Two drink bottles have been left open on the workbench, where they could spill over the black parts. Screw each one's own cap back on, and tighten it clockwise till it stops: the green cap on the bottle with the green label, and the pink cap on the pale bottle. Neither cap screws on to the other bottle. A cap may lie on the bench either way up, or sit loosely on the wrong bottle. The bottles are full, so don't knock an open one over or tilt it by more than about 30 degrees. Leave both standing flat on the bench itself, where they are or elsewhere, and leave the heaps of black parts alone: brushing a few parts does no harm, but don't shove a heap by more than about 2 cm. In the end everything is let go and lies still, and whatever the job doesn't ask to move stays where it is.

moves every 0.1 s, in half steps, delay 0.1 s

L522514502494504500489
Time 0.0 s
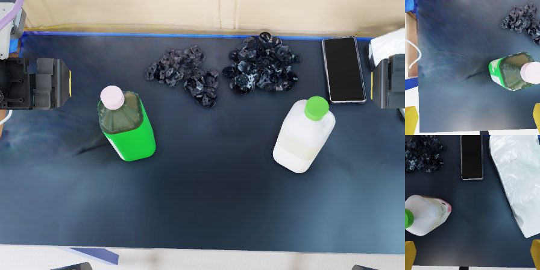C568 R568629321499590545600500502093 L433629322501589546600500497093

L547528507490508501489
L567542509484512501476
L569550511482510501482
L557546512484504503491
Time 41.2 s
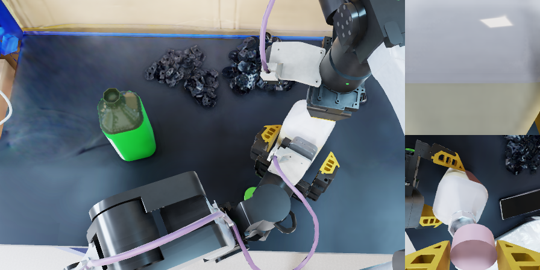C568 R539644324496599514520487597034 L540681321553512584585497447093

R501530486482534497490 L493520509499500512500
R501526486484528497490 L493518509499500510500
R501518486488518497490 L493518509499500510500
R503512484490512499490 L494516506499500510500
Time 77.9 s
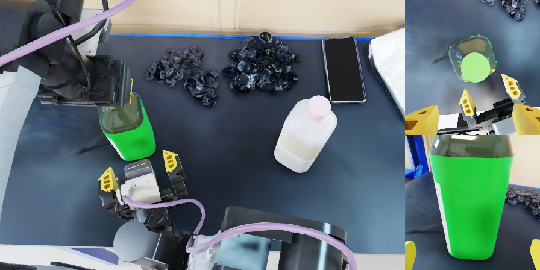C568 R463681311469515594595498531093 L457637322504597524600497493058

done
